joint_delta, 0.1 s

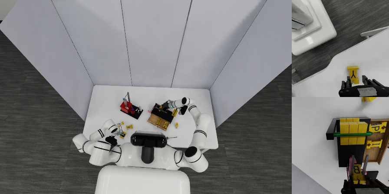R joints 57 91 -135 -39 109 50 118, 478 -99 150, 23 50 -84, -90 43 1, 36. L joints -16 -90 130 104 -36 -75 -205, 238 233 62, 12 -6 -99, 40 92 0, 36. Camera -151 -2 1458, 48 3 -88, 7 -100 0

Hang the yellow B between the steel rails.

R537538507562505504486488 L500500500500500500500501
